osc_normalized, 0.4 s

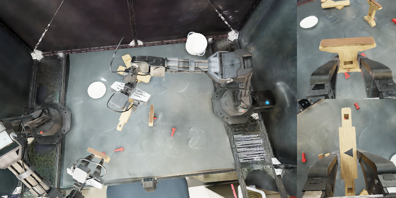R -24 54 211, -49 26 -83, 49 87 -1, 32. L -192 202 127, 77 -41 -50, -49 -87 -4, 33. Camera -222 -22 923, 31 -2 -95, -10 -99 -2

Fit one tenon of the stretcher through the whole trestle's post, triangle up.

[-0.111, 0.124, -0.212, -0.008, 0.002, 0.012, 1.00, -0.014, -0.089, -0.018, -0.155, -0.255, 0.018, 1.00]
